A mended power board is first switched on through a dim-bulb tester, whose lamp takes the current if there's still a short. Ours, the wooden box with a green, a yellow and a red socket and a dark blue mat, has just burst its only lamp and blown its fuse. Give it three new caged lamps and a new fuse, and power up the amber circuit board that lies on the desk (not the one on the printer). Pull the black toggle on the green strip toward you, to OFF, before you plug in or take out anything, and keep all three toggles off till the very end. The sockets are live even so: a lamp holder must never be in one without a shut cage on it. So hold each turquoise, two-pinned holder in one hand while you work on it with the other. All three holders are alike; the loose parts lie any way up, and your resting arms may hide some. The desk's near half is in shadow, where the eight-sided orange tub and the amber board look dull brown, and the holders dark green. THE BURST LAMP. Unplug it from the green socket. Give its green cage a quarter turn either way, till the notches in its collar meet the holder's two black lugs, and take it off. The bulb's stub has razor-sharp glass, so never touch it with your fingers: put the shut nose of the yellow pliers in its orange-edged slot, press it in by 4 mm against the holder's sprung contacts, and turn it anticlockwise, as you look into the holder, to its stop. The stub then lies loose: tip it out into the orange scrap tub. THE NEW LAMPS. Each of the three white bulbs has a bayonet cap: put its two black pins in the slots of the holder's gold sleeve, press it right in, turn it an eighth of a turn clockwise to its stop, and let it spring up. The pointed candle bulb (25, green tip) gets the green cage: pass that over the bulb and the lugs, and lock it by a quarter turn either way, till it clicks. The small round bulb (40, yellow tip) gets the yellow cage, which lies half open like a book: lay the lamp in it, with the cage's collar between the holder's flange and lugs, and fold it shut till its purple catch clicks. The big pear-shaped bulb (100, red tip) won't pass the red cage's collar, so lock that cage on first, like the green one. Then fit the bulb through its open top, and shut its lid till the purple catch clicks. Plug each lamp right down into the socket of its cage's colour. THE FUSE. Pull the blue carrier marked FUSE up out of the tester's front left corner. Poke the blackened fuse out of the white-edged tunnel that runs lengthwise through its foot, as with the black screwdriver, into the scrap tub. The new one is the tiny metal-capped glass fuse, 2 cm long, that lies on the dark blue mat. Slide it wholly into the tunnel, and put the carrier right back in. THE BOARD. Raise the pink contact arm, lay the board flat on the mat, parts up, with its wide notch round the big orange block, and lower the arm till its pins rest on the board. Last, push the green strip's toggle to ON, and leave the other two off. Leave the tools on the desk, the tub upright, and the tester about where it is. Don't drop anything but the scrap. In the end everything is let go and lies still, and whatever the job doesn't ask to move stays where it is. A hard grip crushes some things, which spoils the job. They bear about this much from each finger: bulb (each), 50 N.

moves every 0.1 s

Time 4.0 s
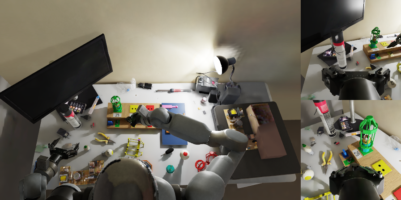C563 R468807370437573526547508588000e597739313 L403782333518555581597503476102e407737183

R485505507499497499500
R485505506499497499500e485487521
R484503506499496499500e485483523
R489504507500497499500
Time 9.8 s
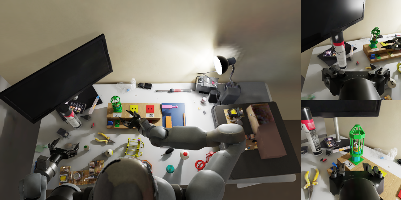C563 R466806379435545561569500573057e596733317 L403782333518555581597503476102e407737183

R506498507503505503500e502510492
R504498505502503502500e502507493
R504499505
R504498506
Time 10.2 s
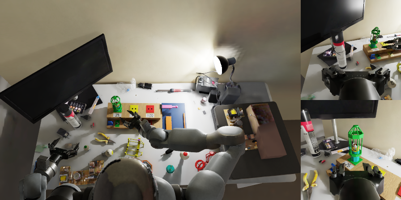C563 R467806379436543563570501571057e596736316 L403782333518555581597503476102e407737183

R503498506
R503498505
R502499504
R501499502
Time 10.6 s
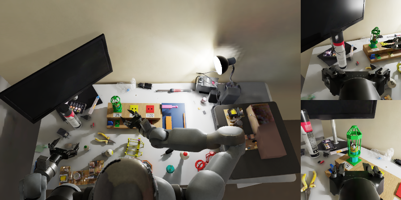C563 R467806380436543564571501571057e596736316 L403782333518555581597503476102e407737183

hold
hold
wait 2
R492504509
R483507518
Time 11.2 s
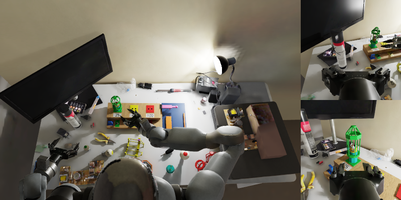C563 R466807383436542564571500570057e595736316 L403782333518555581597503476102e407737183

R480508520
R483509517
R491507510
R492506507
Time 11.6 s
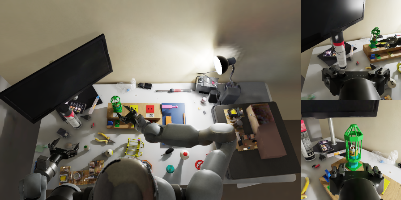C563 R461809388436542564571500570057e589738320 L403782333518555581597503476102e407737183

R491506507
R490506507
R494504504e495507499
R495503504e496507498
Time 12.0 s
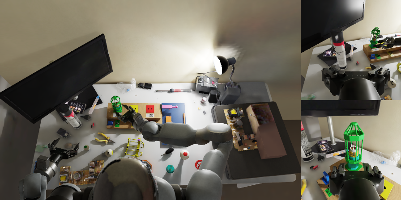C563 R458811391436542564571500570057e585740321 L403782333518555581597503476102e407737183

R495503504
R494503504
R494503503
R494504503
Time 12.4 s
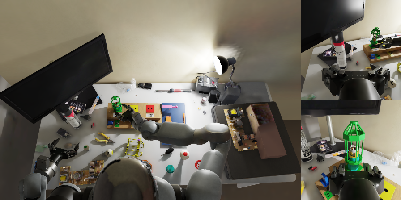C563 R456812392436542564571500570057e584742321 L403782333518555581597503476102e407737183

R495504503
R496503502
R497501501500499500460
R498500500500499500460
